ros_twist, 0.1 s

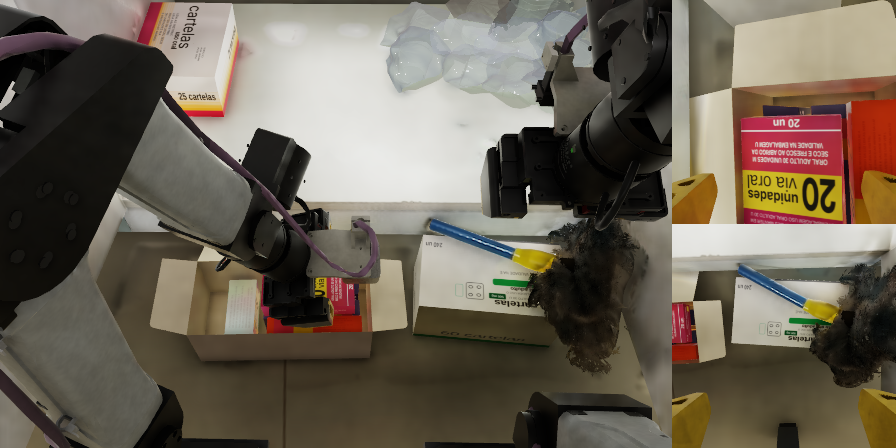R 213 -182 315, 34 1 -94, 0 -100 -1, 78. L 244 28 117, 22 -43 -88, -97 -2 -23, 75. Camera -89 3 711, 57 2 -82, 2 -100 -1

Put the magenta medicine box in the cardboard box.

right_twist: {linear: {x: 0.000, y: 0.000, z: 0.000}, angular: {x: 0.00, y: 0.00, z: 0.00}}
right_gripper: {position: 0.077}
left_twist: {linear: {x: 0.000, y: -0.001, z: 0.094}, angular: {x: -0.02, y: -0.04, z: 0.00}}
left_gripper: {position: 0.076}
